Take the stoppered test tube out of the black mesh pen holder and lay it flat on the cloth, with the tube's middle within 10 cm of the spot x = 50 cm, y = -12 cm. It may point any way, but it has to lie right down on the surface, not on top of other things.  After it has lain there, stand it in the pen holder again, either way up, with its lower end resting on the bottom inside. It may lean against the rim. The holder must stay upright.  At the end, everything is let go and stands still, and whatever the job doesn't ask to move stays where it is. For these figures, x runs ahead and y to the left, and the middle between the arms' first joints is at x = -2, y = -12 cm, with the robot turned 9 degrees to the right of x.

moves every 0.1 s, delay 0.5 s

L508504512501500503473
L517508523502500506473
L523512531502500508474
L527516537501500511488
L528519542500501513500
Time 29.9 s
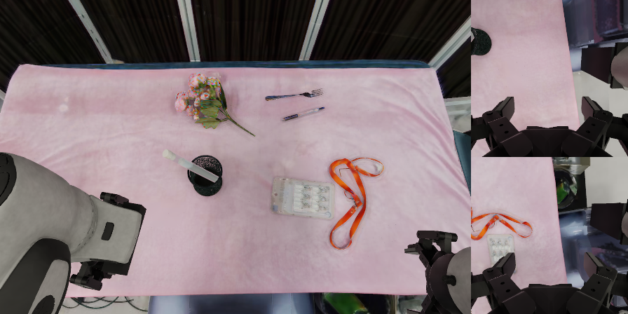C569 R566635250499600501484501401085e546550133 L441640266499600494483494402085e424550154

L528520543500501514500
L529520545500500515500
L529520545500500515500
L528519545501500514500
L527519546501500514500
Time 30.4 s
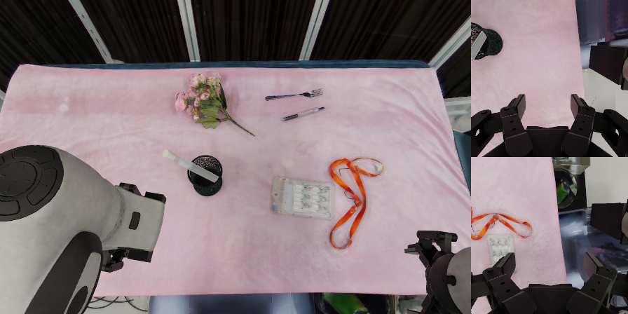C569 R566635250499600501484501401085e546550133 L448642274491600500483499401058e427547162

L526520546502500514500
L524520545502500513500
L524522545502499513500
L523522544501499513500
L521521541501499513500
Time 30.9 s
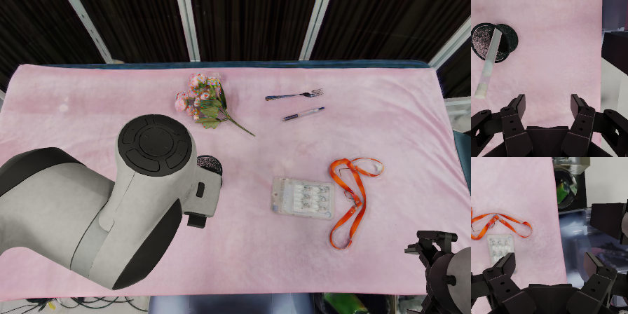C569 R566635250499600501484501401085e546550133 L458647288474596503483498402058e433543182

L516517532500499510500
L512518526500499508500
L508517521500499507500
L505515518500499507500
L504514515500499506500
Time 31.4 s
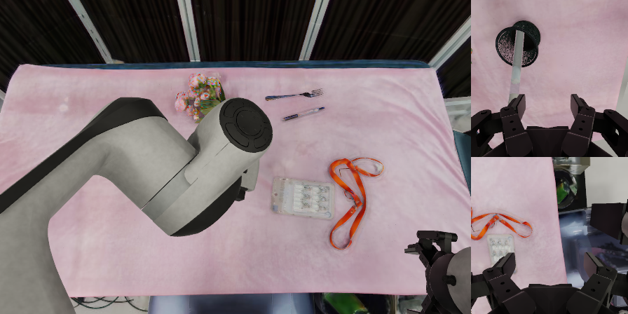C569 R566635250499600501484501401085e546550133 L467653303459591508482501402058e438545202

L504512514500499506500
L504511512500500505500
L503510511500500505500
L503509510500500505500
L502509510500499505500
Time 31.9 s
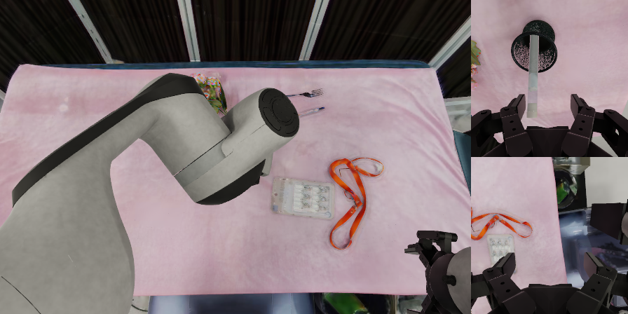C569 R566635250499600501484501401085e546550133 L470659310454588508483500402058e441548215

L502508509500499505500
L502507507500499504500
L501506506500500503500
L500504504500500503500
L499503504500500503500
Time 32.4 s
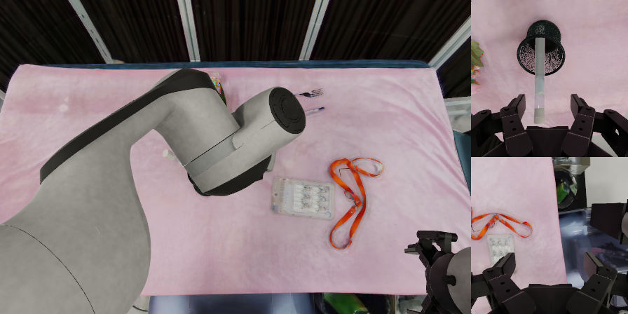C569 R566635250499600501484501401085e546550133 L471662313451587509482500402058e442551220

L499502504500500503500
L499502504500500503500
L499503503500500503500
L499503503500500503500
L499503503500500503500
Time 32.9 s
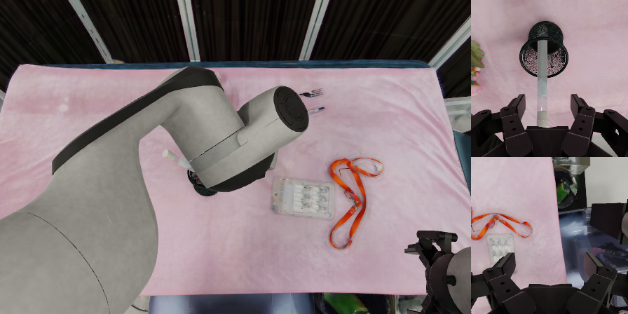C569 R566635250499600501484501401085e546550133 L472663314451587509483500401058e443552222

L499503503500500503500
L499503503500500503500
L499503503
L500503502
L500502501
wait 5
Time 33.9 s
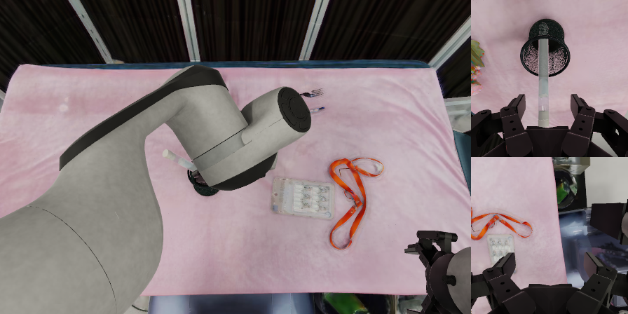C569 R566635250499600501484501401085e546550133 L472664315448585509483499402058e443552223

hold
L493512504
L488523507
L485532509500499500500
L489530507
L491529504
L492524503
L493520502
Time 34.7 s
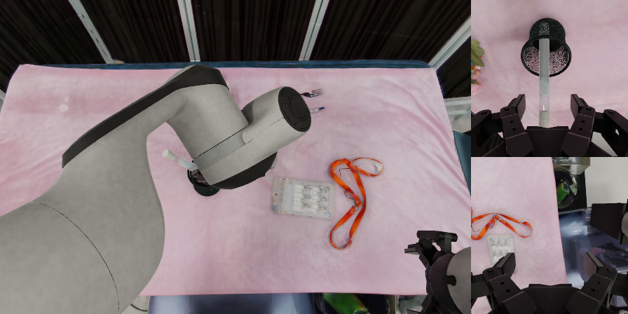C569 R566635250499600501484501401085e546550133 L470665316447585509483500401058e443553225

L493517502
L493516500
L494514500
L494514499
L495513499
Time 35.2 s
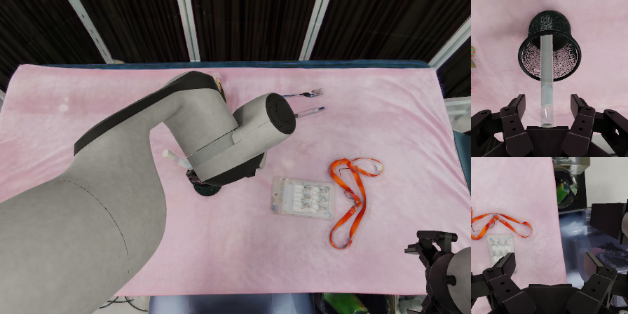C569 R566635250499600501484501401085e546550133 L466674318446584507484499401058e443556229

L495513500
L495512499
L497510499
L498508499501500497500
L499506499501500497500
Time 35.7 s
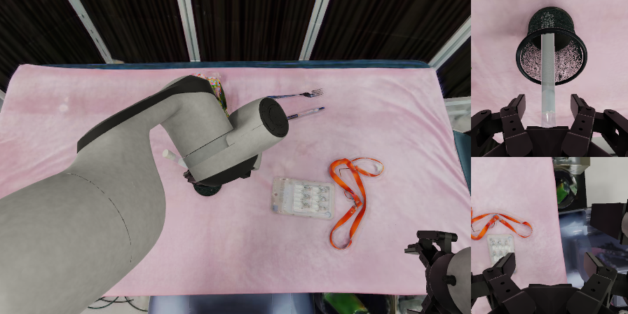C569 R566635250499600501484501401085e546550133 L464677319446584507484499401058e443557231

L499505499
L499505499
L499505499
L498504498
L499502498
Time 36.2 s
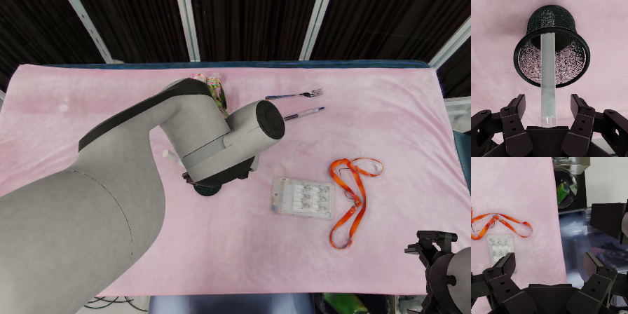C569 R566635250499600501484501401085e546550133 L463679319446584507485499401058e443557232

L500500498
L501498498
L502498498
L502498498
L502498498
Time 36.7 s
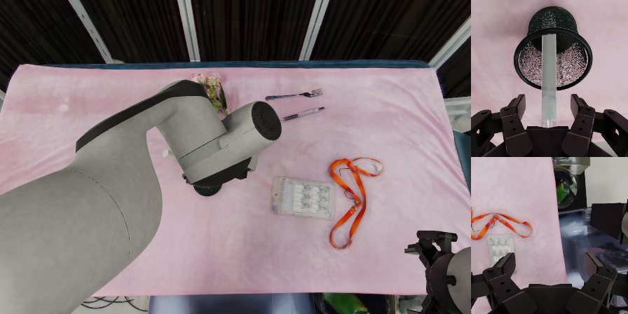C569 R566635250499600501484501401085e546550133 L462681319448585508485500401058e443557232

L502498498
L502498498
L501498498
L500497499
L499497499
L499497499
L499497499
L499497499500500500460
L499497499500500500460
